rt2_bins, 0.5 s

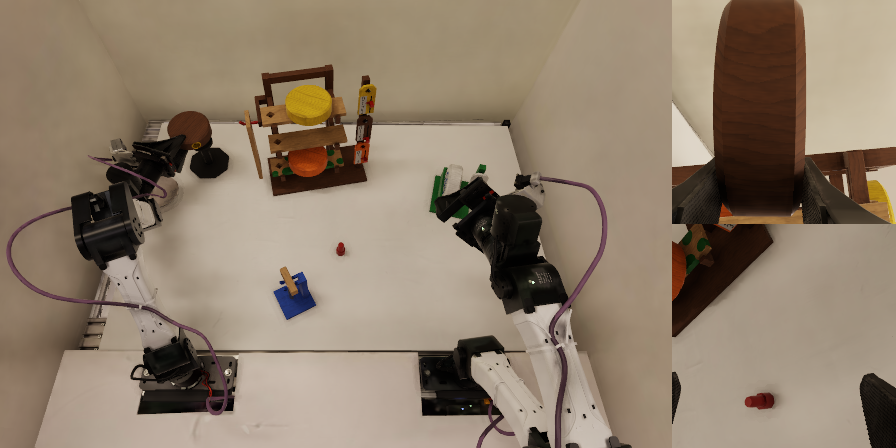R 266 -256 279, 90 6 -43, -23 -77 -59, 82. L 544 385 163, 96 -28 8, -9 -4 99, 34. Camera -166 -8 964, 50 -1 -86, 0 -100 1

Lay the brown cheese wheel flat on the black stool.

0 128 128 128 128 128 128 0 128 129 128 129 128 128 255
